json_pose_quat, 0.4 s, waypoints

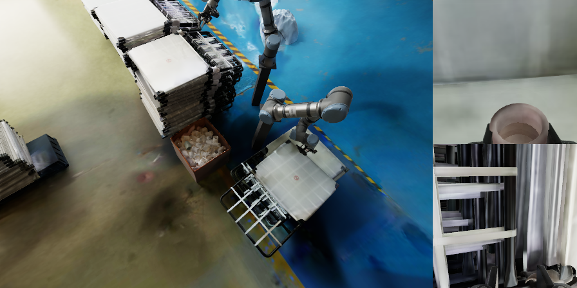R 619 -364 881, 52 24 -82, 63 54 56, 39. L -349 496 441, -31 -25 -92, 63 -78 0, 48. Camera 388 1268 1934, 2 -45 -89, -100 -7 2
{"right": {"position": [0.619, -0.364, 0.881], "rotation": [0.189, 0.421, 0.856, 0.234], "gripper": 0.039}, "left": {"position": [-0.349, 0.496, 0.441], "rotation": [0.067, 0.923, 0.325, -0.194], "gripper": 0.048}}

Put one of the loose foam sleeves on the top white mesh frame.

{"right": {"position": [0.619, -0.365, 0.880], "rotation": [0.189, 0.420, 0.856, 0.234], "gripper": 0.038}, "left": {"position": [-0.374, 0.483, 0.383], "rotation": [0.075, 0.921, 0.326, -0.201], "gripper": 0.047}}
